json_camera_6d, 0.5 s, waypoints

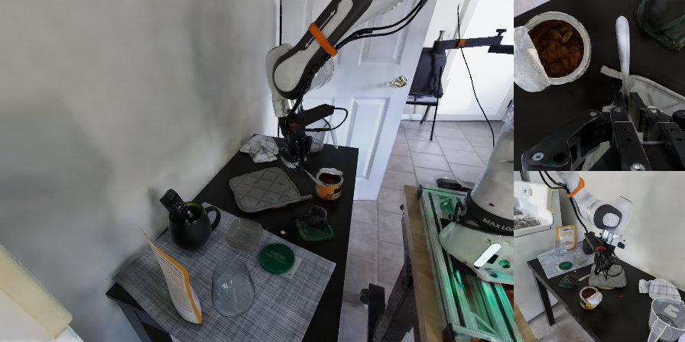R 137 -12 778, 24 91 33, -74 39 -55, 7. Camera 530, -3 -84 -55
{"arm": {"position": [0.137, -0.012, 0.778], "rotation": [0.633, 0.107, -0.767, -0.736, 0.390, -0.553], "gripper": 0.007}}

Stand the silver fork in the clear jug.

{"arm": {"position": [0.143, -0.165, 0.886], "rotation": [0.911, 0.255, -0.324, -0.389, 0.275, -0.879], "gripper": 0.000}}
